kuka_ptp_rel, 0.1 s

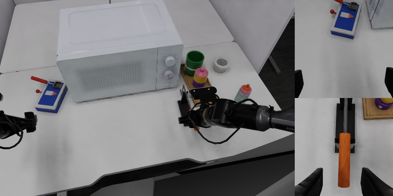R joints 41 66 -30 -33 40 66, 226 -213 125, 47 -1 -88, -5 -100 -2, 46. L joints 20 59 -39 -26 40 41, 269 349 220, 66 -4 -75, -6 -100 0, 99. Camera -142 37 796, 58 -12 -80, -19 -98 0

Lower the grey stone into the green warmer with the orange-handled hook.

R: PTP_REL {A1 -0.08, A2 -0.11, A3 -0.08, A4 0.26, A5 -0.32, A6 -0.69}
R: GRIP(44.8)
L: GRIP(99.8)
